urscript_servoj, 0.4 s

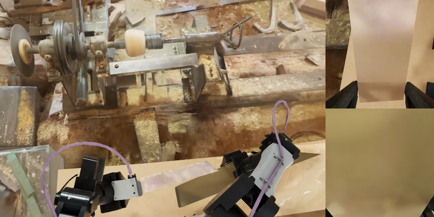R joints -51 105 72 -81 -10 20, 166 -304 111, -12 42 -90, -96 -29 -1, 75. L joints -15 53 40 -63 24 64, 146 35 151, 11 -45 -89, -99 -15 -5, 49. Camera 80 -78 1011, 36 -3 -93, -7 -100 0
servoj([-0.8870, 1.8362, 1.2541, -1.4082, -0.1667, 0.3512]) # right
rq_move(43) # right
servoj([-0.2569, 0.9300, 0.6907, -1.0928, 0.4201, 1.1248]) # left
rq_move(115) # left

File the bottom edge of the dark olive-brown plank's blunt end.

servoj([-0.8813, 1.8245, 1.2216, -1.3696, -0.1635, 0.3586]) # right
rq_move(159) # right
servoj([-0.0977, 1.1077, 0.7037, -1.1112, 0.2011, 1.3578]) # left
rq_move(146) # left
